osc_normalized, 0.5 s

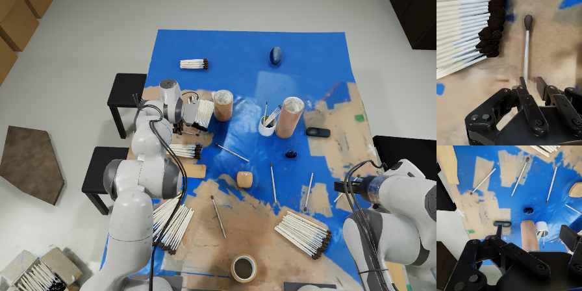R 346 -350 381, 45 -1 -89, -2 100 -2, 88. L 745 287 21, -3 -2 -100, -99 17 3, 24. Camera 43 51 1140, 49 3 -87, 5 -100 0

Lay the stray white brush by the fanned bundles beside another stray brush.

[0.000, 0.000, 0.000, 0.000, 0.000, 0.000, -1.00, -0.003, -0.003, -0.035, 0.000, 0.000, 0.000, 0.46]
